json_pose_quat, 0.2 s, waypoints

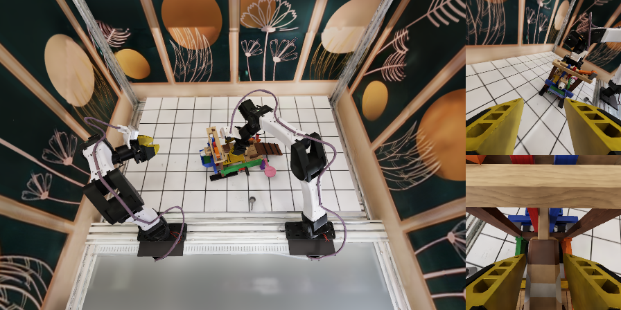R 334 24 141, -17 66 -73, 96 27 1, 51. L 291 320 245, 56 -79 -27, -73 -62 29, 54. Camera -182 3 951, 51 1 -86, -1 -100 -1
{"right": {"position": [0.334, 0.024, 0.141], "rotation": [0.287, -0.561, -0.742, -0.227], "gripper": 0.051}, "left": {"position": [0.291, 0.320, 0.245], "rotation": [0.357, 0.755, -0.251, 0.489], "gripper": 0.054}}

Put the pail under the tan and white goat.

{"right": {"position": [0.329, -0.001, 0.162], "rotation": [0.298, -0.566, -0.740, -0.208], "gripper": 0.052}, "left": {"position": [0.291, 0.320, 0.244]}}
